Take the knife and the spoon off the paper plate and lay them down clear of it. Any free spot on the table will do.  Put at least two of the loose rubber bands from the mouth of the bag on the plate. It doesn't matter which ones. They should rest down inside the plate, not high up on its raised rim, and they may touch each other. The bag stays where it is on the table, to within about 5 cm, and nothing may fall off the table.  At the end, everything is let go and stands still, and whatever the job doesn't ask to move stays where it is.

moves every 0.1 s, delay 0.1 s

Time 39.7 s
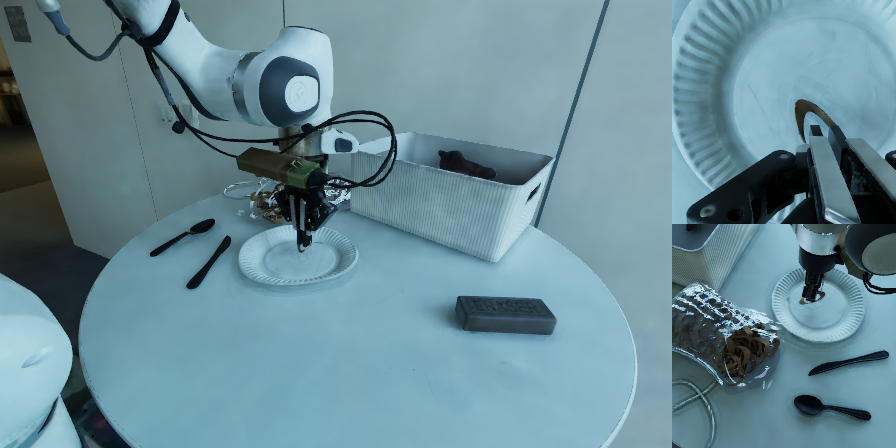C526 R484584393498600500417498556010e429465301

R507510500
R507510500
R507507501
R507505501
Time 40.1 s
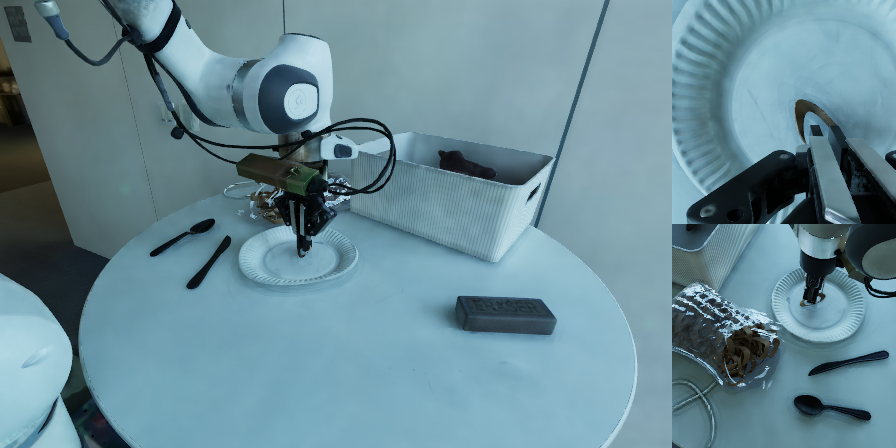C526 R484586393498600500417498556010e430466302

R507503501499499498532
R507502501499499498532
R507501501499499499530
R507501500499499499521
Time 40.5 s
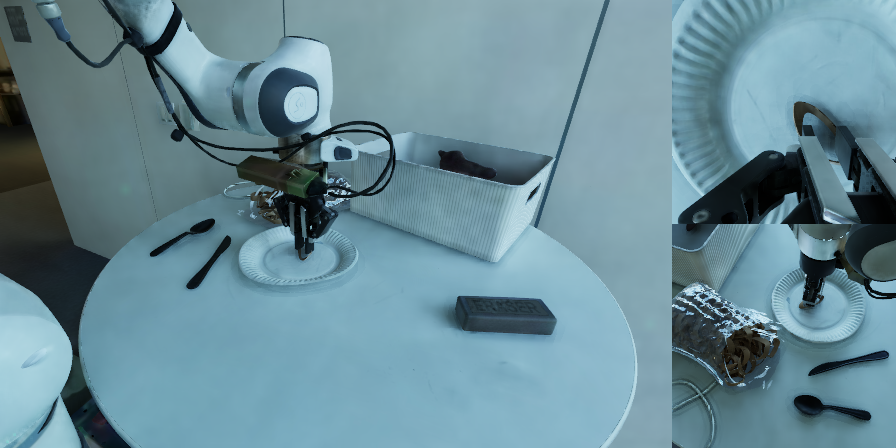C526 R485586393499600501417499556030e430466302

R506501501499499499512
R505501502
R502500503
R501499504
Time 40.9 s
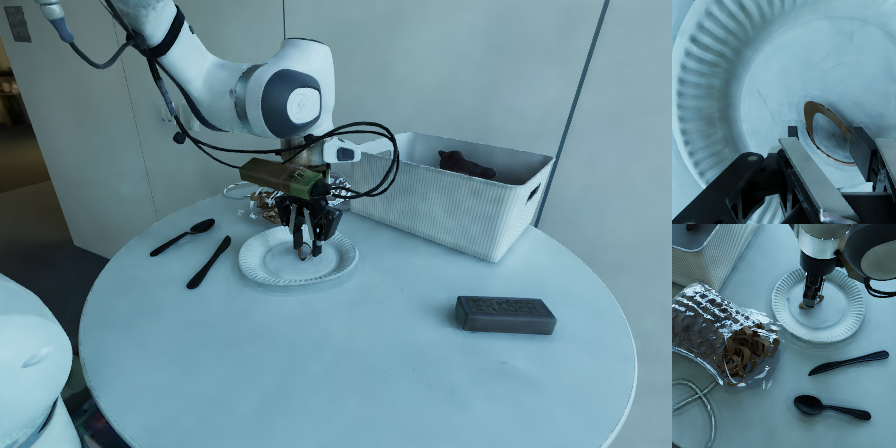C526 R486587392500600500416500555042e430466302

R500498504
R500499503
hold
hold
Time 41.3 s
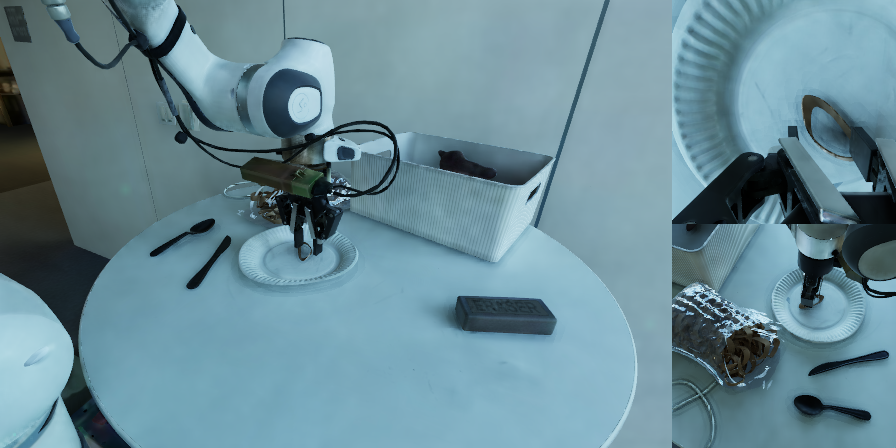C526 R486587394500600500416500555042e431466303

hold
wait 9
R499483500
R498467501500499500500
R489453512501497500500
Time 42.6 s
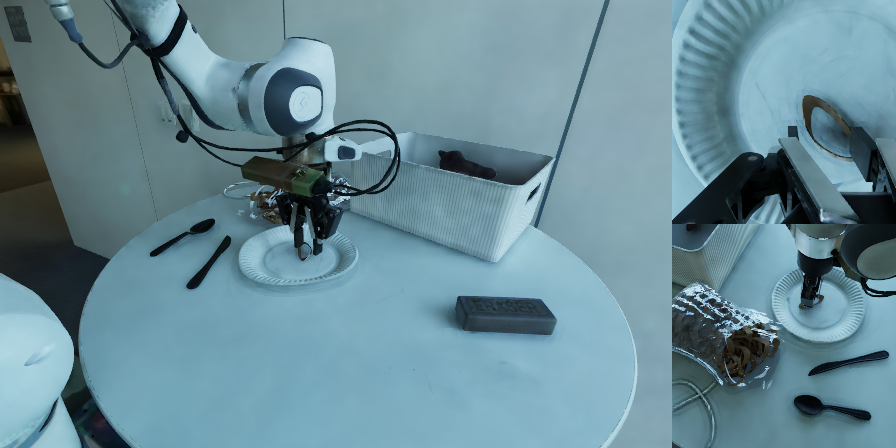C526 R486585394499600499416500555042e430466302

R479445522501495499500
R470457529501494499511
R465472533501495499511
R465486534500496500508
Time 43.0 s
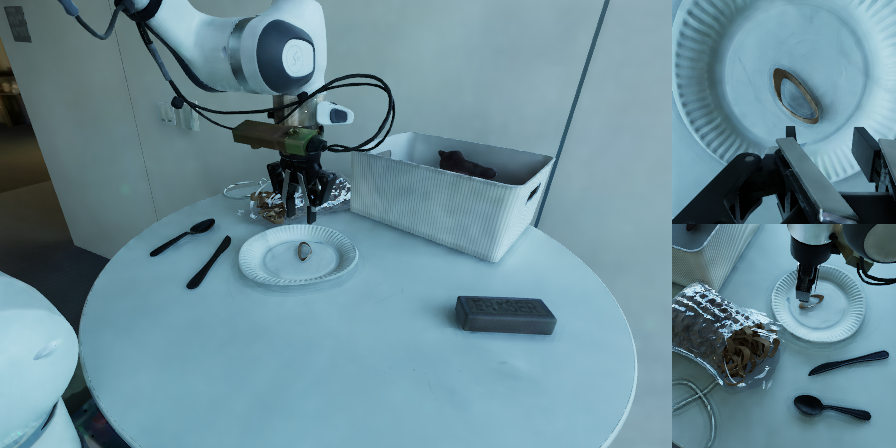C526 R480571401500600500413500549053e428465300

R467493535500496501500
R468497537500497501500
R471499537500497501500
R478500529
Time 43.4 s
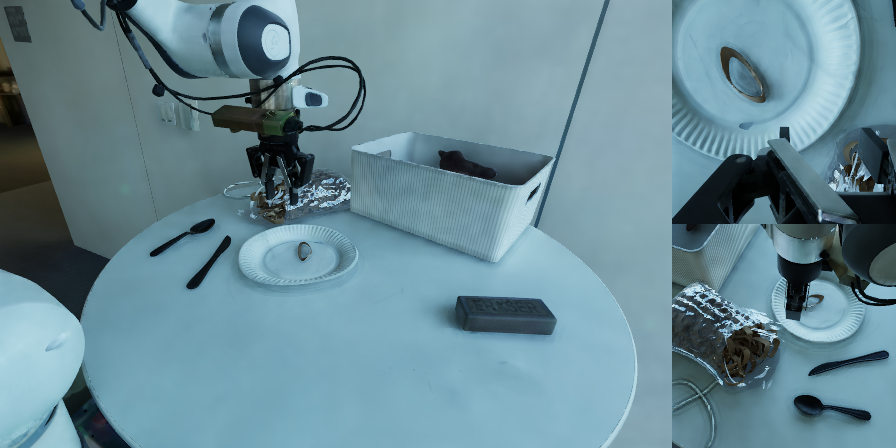C526 R470568411501600500410501545053e428466303

R481500525
R483500522500499502500
R484499521
R484500519
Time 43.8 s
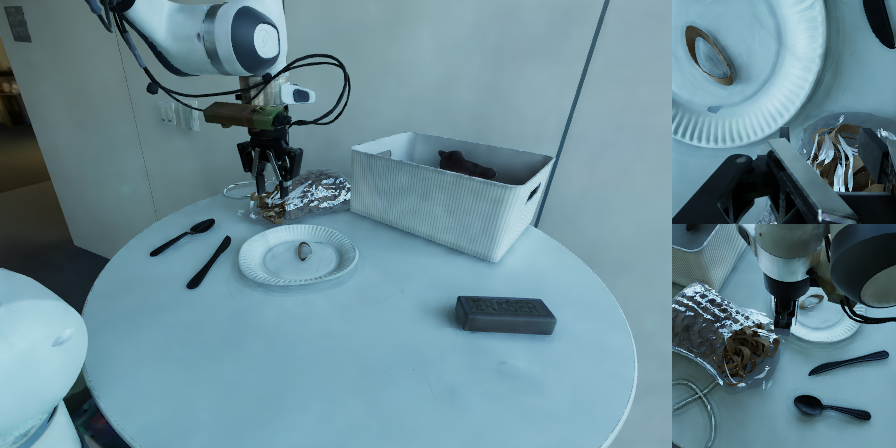C526 R465568417502600500409502542053e429466307

R486500517
R488500514500500502500
R489500513
R489500512
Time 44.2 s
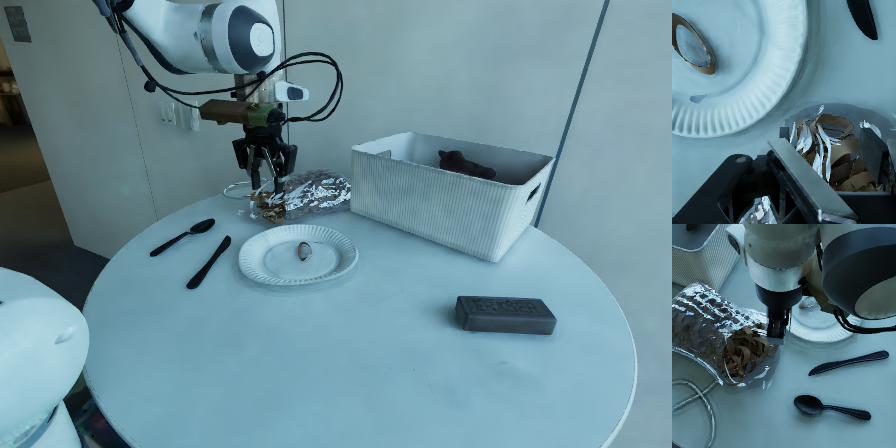C526 R463567420502600500409502541053e429466310

R489501512
R489501511500500502500
R491501509
R493501507
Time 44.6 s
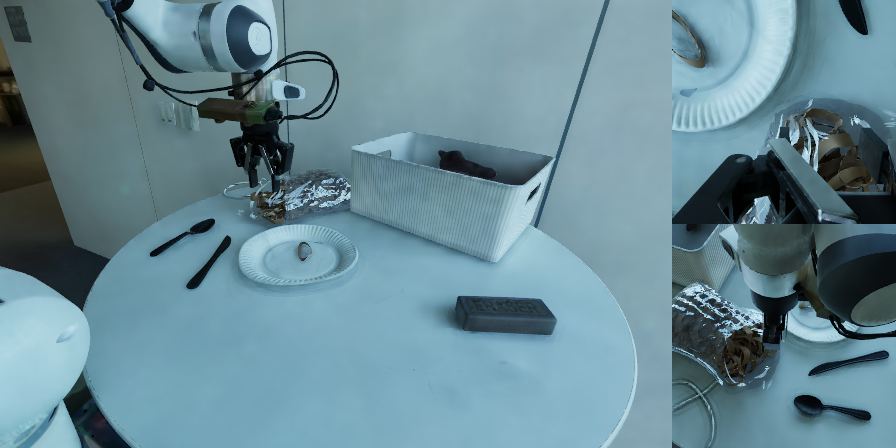C526 R461567422502600499408502540053e429467311

R494501505
R495501504
R495501504
R496501503
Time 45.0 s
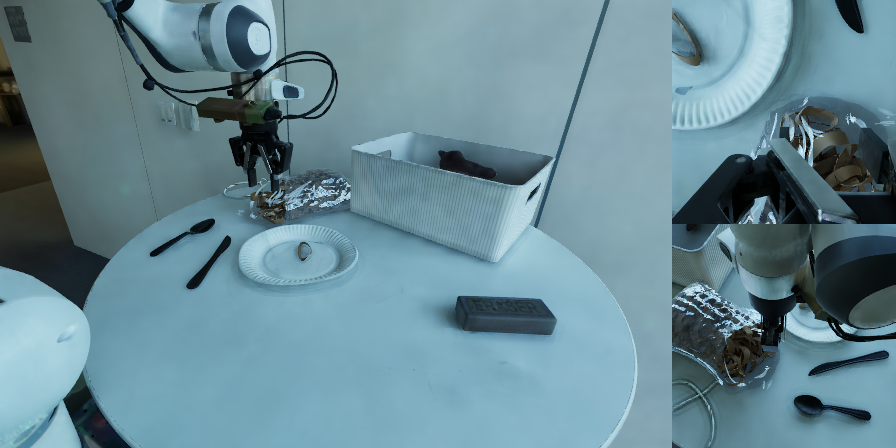C526 R460567423501600500408501540053e429467312

R498501502
hold
hold
hold
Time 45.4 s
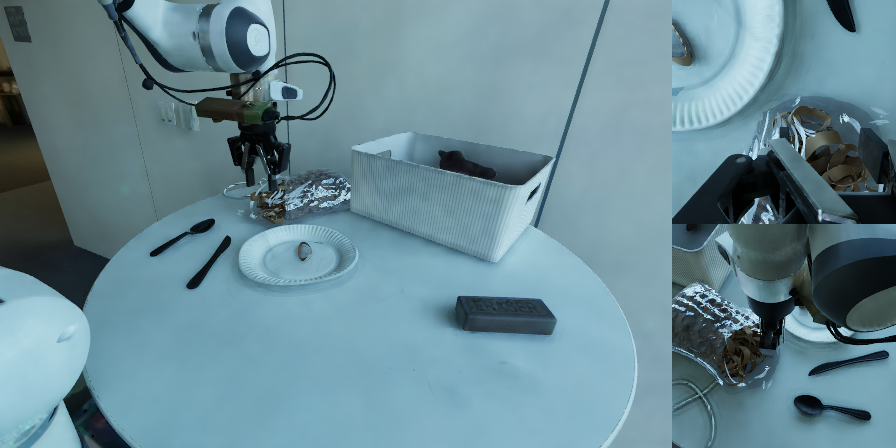C526 R459567424500600500409500541053e429467312

hold
hold
hold
hold
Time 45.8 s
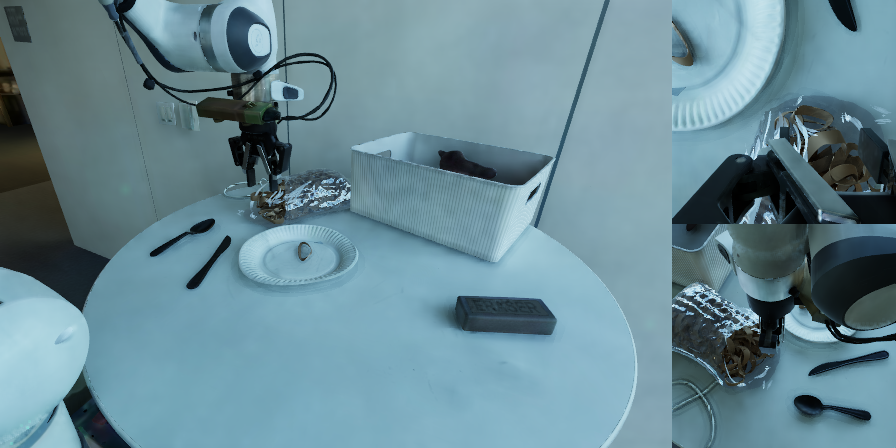C526 R459568424500600499409500541053e430467313

R500512500
R500522499
R500528500
R500525500
R500523500
R501520500
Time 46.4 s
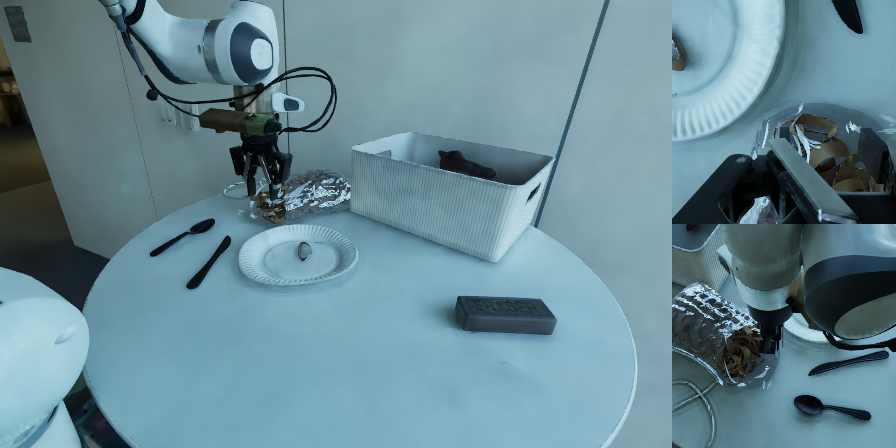C526 R459574424499600497409500541053e430468316

R501515500
R501514499
R500513499
R500514499
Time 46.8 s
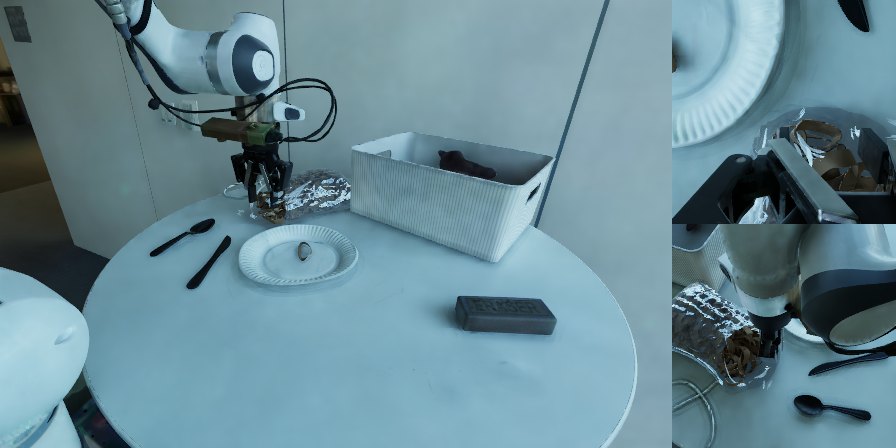C526 R459578424499600497409500541053e431468317

R500512499
R501512499
R501512499
R501512499
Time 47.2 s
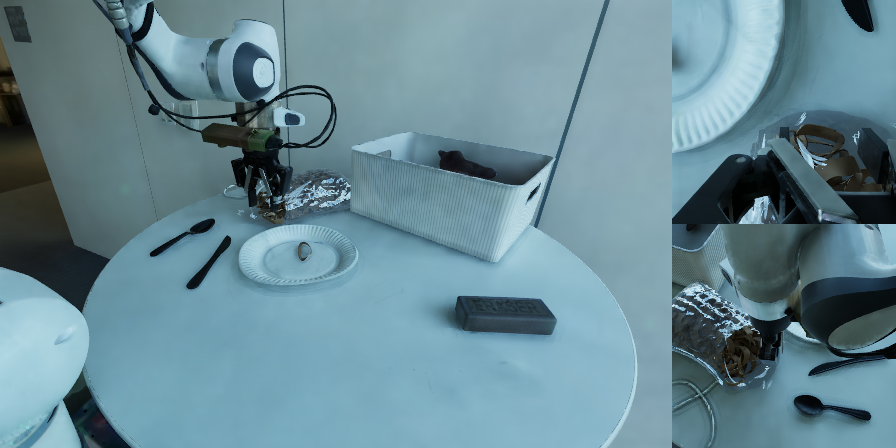C526 R459580424499600498409500541053e431469318

R501510499
R501507499
R501505499
R501504499
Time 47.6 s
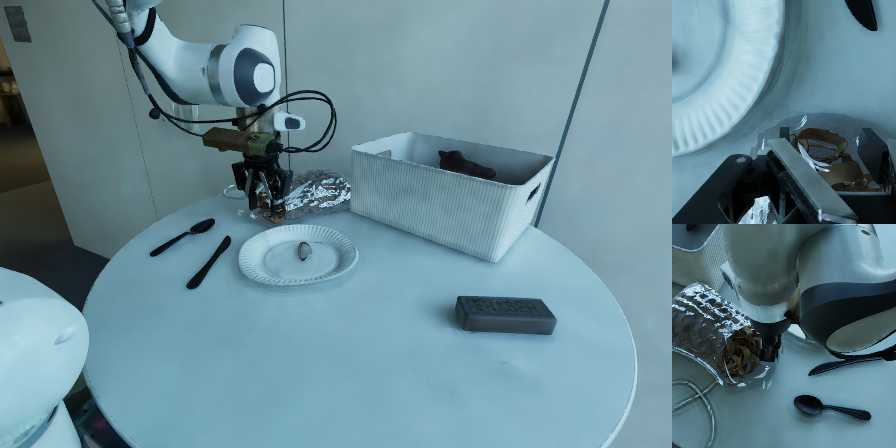C526 R459581424499600497409500541053e431469319

R501504499
R500504499
R500503498
R500501497
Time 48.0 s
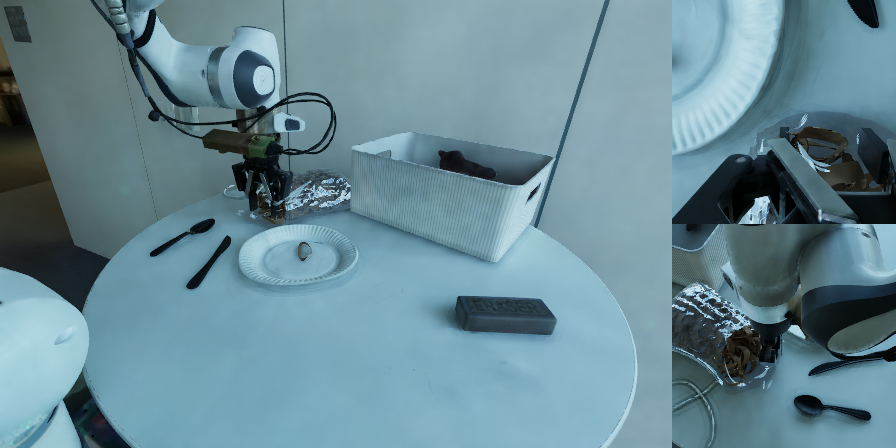C526 R459583424499600499409499541053e431469319

R500499497
R500498497
R501497497
R501497498
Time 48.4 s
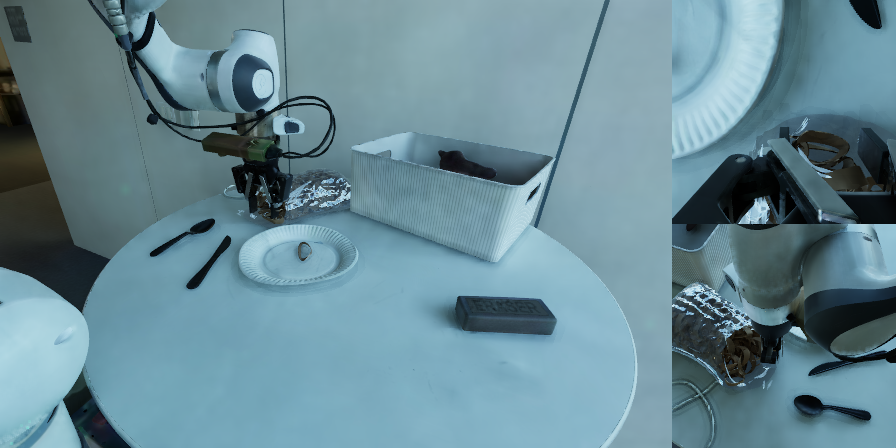C526 R459583424499600500409499541053e431469318

R501498499
hold
hold
hold
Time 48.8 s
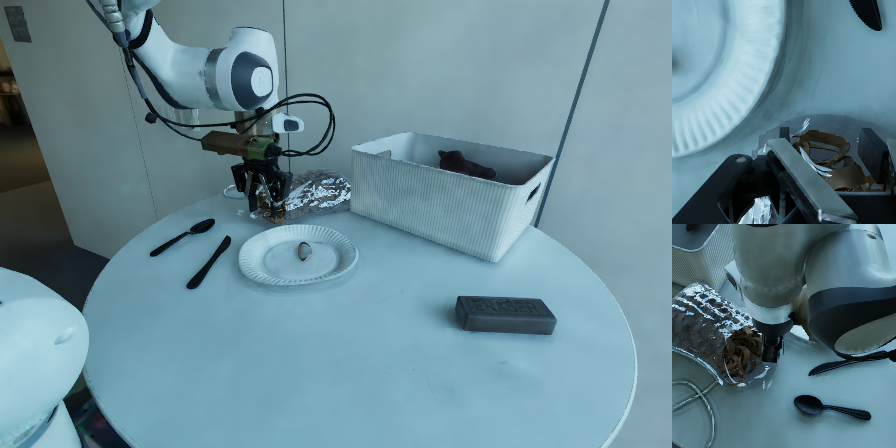C526 R459582424500600500409500541053e431468317

hold
R500500500500500500460
R500500500500500500460
R500500500500500500460
R500500500500500500460
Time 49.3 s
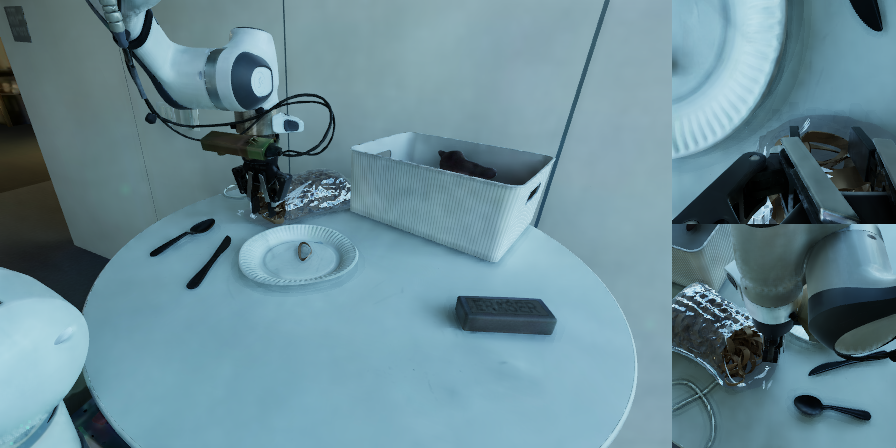C526 R459582424500600500409500541036e431468317

R500500500500500500464
R500500500500500500464
R500500500500500500464
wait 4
R502490496
R505481493
R508470487
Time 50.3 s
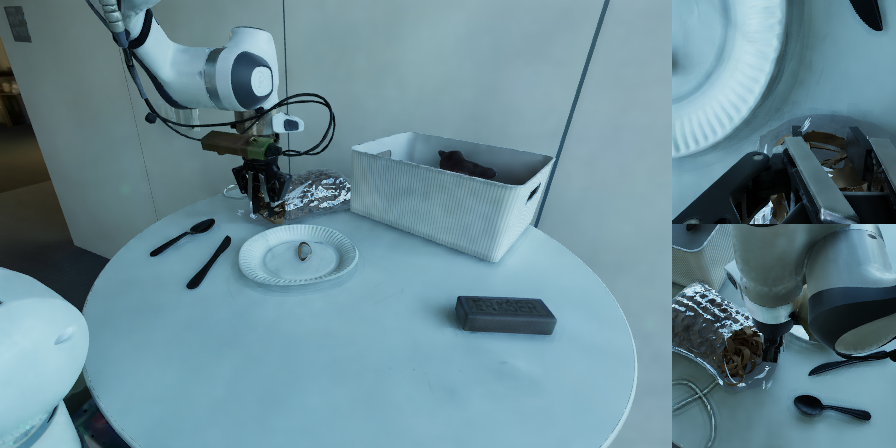C526 R460581424500600500409500541036e431468316

R510463482
R507470484
R504481488
R502492493
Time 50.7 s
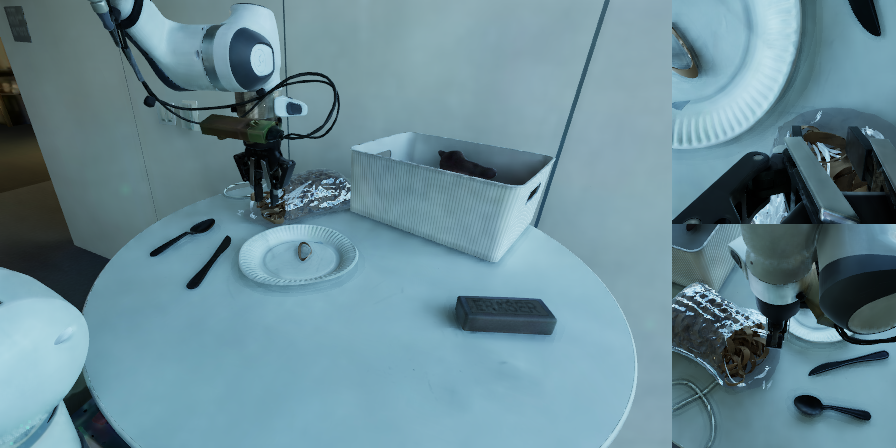C526 R462572420501600501410500543036e429467311

R501499495498498501490
R501501495498498501490
R501501496498498501490
R501500497
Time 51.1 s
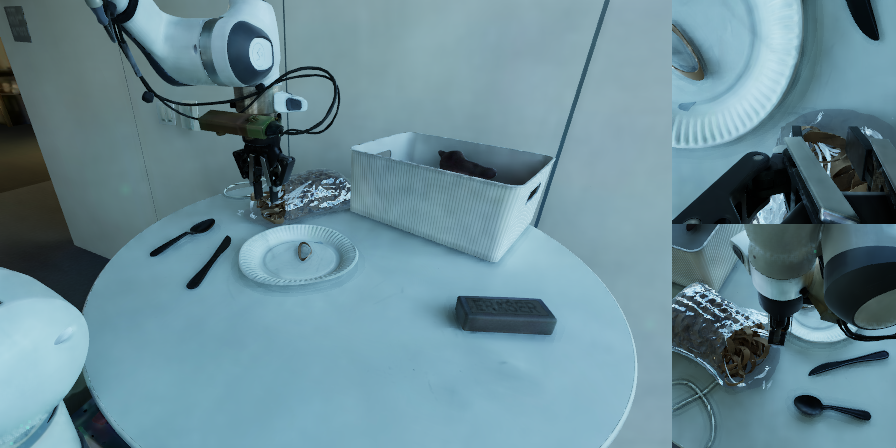C526 R462572419501600501409500542036e429467310

hold
hold
hold
R499499502
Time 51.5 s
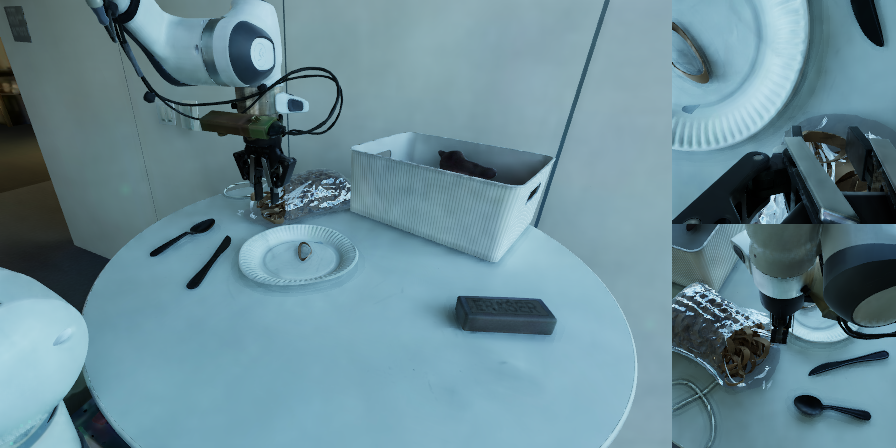C526 R463572419500600500409501541036e429467310

R499498502
R499498502
R499498502
R499499502
R499499502
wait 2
